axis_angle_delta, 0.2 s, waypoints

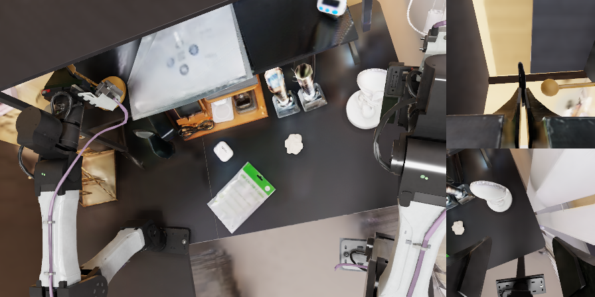R 270 -351 391, 72 -10 -68, -14 -99 0, 76. L 361 370 439, 99 7 -8, -8 -1 -100, 4. Camera 20 -239 1083, 22 32 -92, 7 -95 -31

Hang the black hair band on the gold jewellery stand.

right position: 0.0 0.0 0.0; rotation: -0.39 0.70 0.59 0.1; gripper: 7.6
left position: -0.5 -0.8 -0.1; rotation: 0.22 0.21 -0.95 2.1; gripper: 0.0
